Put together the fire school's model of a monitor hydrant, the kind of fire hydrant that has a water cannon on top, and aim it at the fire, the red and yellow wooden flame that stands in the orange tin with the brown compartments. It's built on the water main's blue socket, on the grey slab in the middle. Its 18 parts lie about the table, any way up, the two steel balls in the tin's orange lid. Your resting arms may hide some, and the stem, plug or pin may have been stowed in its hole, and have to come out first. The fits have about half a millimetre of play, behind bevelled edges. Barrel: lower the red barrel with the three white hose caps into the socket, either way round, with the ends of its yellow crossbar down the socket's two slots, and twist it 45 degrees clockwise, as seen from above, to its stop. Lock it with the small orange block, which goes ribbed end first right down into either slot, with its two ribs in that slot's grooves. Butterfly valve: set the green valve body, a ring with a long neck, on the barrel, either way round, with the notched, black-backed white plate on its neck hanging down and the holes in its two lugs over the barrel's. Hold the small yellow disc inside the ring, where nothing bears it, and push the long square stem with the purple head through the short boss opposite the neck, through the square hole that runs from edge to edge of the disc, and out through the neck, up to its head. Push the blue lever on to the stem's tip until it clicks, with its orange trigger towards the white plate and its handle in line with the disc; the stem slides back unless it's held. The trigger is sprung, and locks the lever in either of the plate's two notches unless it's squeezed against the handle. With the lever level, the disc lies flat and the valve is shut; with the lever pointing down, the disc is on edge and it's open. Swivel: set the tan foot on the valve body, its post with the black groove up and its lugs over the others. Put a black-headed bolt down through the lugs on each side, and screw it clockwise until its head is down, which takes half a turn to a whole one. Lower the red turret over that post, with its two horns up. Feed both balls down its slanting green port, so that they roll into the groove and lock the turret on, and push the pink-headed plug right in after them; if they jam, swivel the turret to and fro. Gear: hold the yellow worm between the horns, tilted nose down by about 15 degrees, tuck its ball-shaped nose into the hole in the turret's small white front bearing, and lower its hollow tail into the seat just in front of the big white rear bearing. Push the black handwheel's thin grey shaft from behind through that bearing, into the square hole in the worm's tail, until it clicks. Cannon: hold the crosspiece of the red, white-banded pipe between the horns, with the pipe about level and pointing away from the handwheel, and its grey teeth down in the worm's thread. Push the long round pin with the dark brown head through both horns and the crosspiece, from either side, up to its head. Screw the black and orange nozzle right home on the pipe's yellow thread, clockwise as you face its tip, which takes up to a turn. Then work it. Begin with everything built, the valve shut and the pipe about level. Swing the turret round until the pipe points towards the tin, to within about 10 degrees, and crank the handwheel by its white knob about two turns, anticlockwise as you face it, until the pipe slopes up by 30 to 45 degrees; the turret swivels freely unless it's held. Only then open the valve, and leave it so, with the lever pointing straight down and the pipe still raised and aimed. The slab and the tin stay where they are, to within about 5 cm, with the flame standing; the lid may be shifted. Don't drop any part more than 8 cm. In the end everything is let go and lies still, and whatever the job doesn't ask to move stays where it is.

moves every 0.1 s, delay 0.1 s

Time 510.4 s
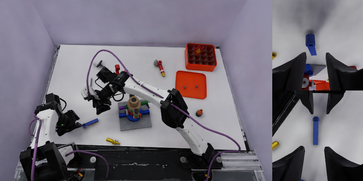C559 R451709345431557456447501585034 L428728334509599510451495587034

L502509487493497499500
L503509486493499499500
L503508485493499499500
L503508485494500499500
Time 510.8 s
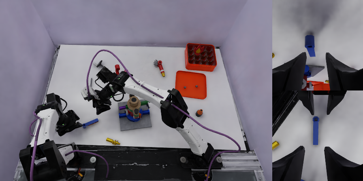C559 R451709345431557456447501585034 L427729335509599509449496586034

L503507487495500499500
L502505490496500499500
L501502493497500499500
L501500496
